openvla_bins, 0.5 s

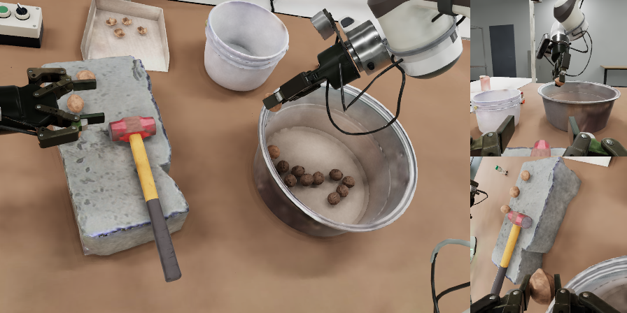R 73 -106 847, -83 44 34, 31 -13 94, 31. L -233 -93 729, 91 -16 39, 32 85 -41, 66. Camera 847, 25 -50 -83

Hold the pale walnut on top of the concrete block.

77 128 103 90 95 145 1 134 126 128 128 128 128 191
